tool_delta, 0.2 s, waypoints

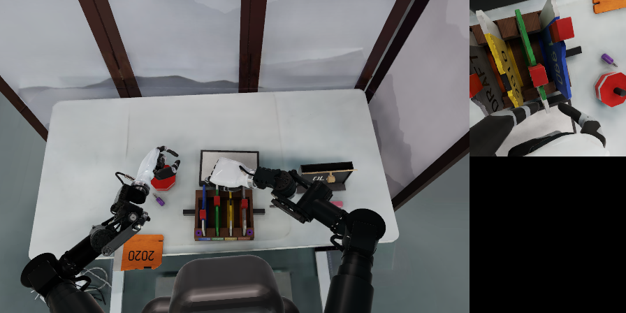R -34 1129 435, -24 97 -8, -95 -21 23, 23, tips -30 132 183, -35 171 192, -34 130 137, -57 132 135, -75 133 133. L -152 1072 505, 87 33 36, -34 -13 93, 12, tips 46 133 179, 52 162 187, 48 129 136, 70 131 131, 89 132 128. Camera 1275, 2 90 43, 100 -2 0

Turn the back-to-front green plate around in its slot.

R492504508515482480499t500501500i500499500 L500500500500500500505t500500500i500499500l500500500
